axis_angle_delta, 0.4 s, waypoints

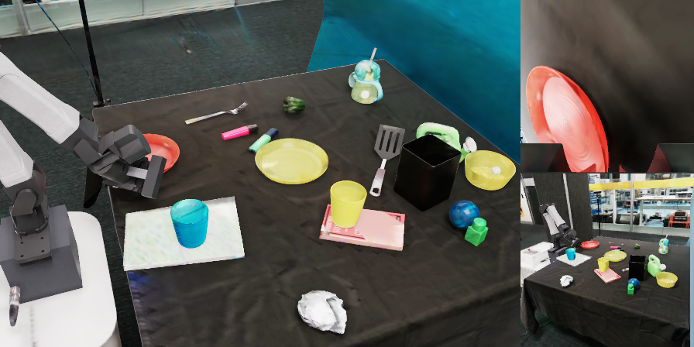R 213 99 24, 41 52 -75, -47 -59 -66, 23. Camera 175 -959 805, 27 74 -61, 94 -34 0

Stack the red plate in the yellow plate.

position: 0.6 0.4 0.2; rotation: 0.28 -0.90 0.33 0.4; gripper: 2.4
